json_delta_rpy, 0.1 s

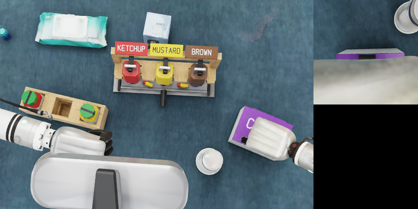R 300 -252 104, -21 -5 -98, 39 91 -13, 38, tips -19 93 122, -34 131 145, -32 81 87, -42 81 67, -56 83 55. L 252 127 274, 6 -46 -89, -47 -80 38, 55, tips -2 87 128, 12 139 147, 18 80 84, 35 78 77, 50 82 63. Camera 205 21 1124, 18 1 -98, 5 -100 0

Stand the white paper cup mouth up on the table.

{"right": {"position": {"x": 0.2, "y": 0.5, "z": 5.5}, "grip": 0.44}, "left": {"position": {"x": -1.3, "y": -11.1, "z": -8.5}, "rotation": {"roll": -0.1, "pitch": -2.2, "yaw": 0.4}, "grip": 0.63}}
